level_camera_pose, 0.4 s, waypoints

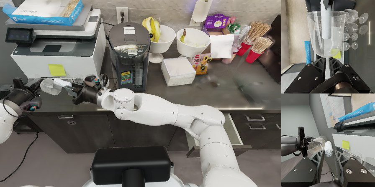R -283 508 429, -92 8 39, 39 25 88, 15. L -403 505 440, 13 26 96, -3 97 -26, 7. Camera 756, 3 79 62, 100 -4 0
R429627357408508539539525588015 L399626360513526596497597474007

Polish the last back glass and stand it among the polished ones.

R429627357408508539540525588000 L391627364513526596497597474000
